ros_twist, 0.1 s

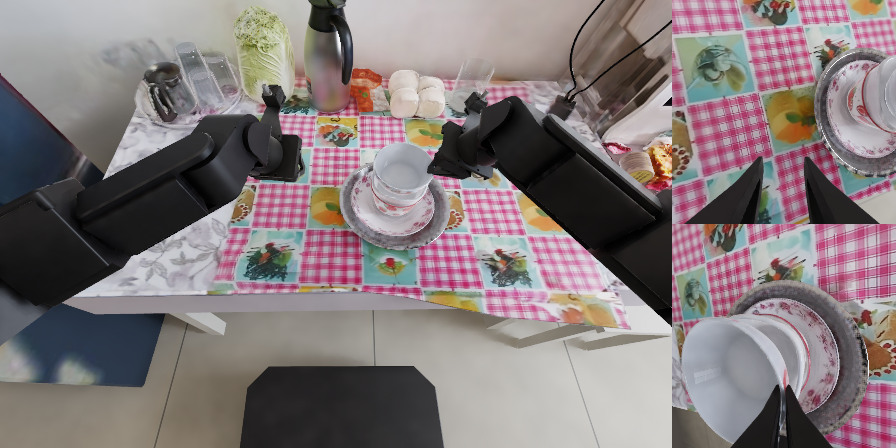R 587 -162 158, 31 36 -88, -12 -90 -41, 4. L 576 99 172, 43 -32 -84, -26 -94 23, 31. Base. Camera 218 25 591, 50 -1 -87, 0 -100 1

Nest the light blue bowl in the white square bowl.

right_twist: {linear: {x: -0.011, y: 0.001, z: -0.033}, angular: {x: 0.00, y: 0.04, z: 0.00}}
right_gripper: {position: 0.000}
left_twist: {linear: {x: 0.000, y: 0.000, z: 0.000}, angular: {x: 0.00, y: 0.00, z: 0.00}}
left_gripper: {position: 0.031}
cmd_vel: {linear: {x: 0.000, y: 0.000}, angular: {z: 0.00}}
